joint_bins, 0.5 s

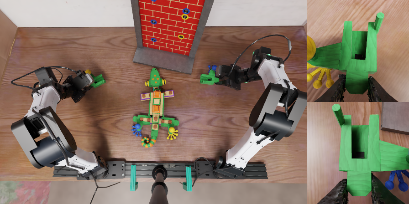R joints -19 115 82 -58 -41 -108, 383 -267 89, 21 61 -76, 98 -10 19, 22. L joints 27 98 58 -30 40 80, 364 325 87, 53 -42 -73, -79 -56 -25, 22. Camera 0 21 873, 34 1 -94, 0 -100 -1

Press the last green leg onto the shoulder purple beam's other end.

159 131 128 117 130 140 30 108 127 132 97 132 139 30
